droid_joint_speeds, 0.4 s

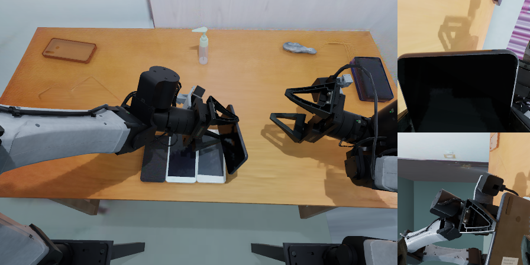R joints -7 90 20 72 -76 89, 291 -172 175, 36 93 1, 5 -1 -100, 94. L joints -37 105 50 22 45 -77, 278 -59 96, 4 -92 -39, 23 -37 90, 74. Camera 49 -1 554, 43 0 -90, 1 -100 0

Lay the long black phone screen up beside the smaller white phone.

[-0.41, 0.06, 0.06, -0.05, 0.05, -0.03, 0.04, -0.17, 0.08, 0.38, -0.77, -0.36, 0.19, 0.40]
